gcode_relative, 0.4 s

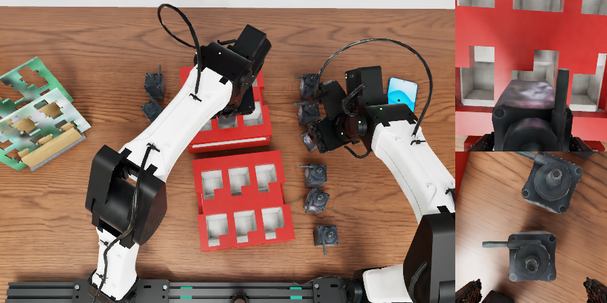R 351 -192 112, 33 16 -93, 44 -90 0, 63. L 385 29 154, 21 2 -98, 13 -99 1, 41. Camera 31 31 903, 32 0 -95, -1 -100 0

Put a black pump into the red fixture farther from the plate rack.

T1 G91 G1 X-2.9 Y2.4 Z-23.7 A-0.2 B0.0 C-0.6 S75.2
T2 G91 G1 X2.0 Y-1.8 Z-7.7 A0.0 B0.4 C-1.1 S0.0
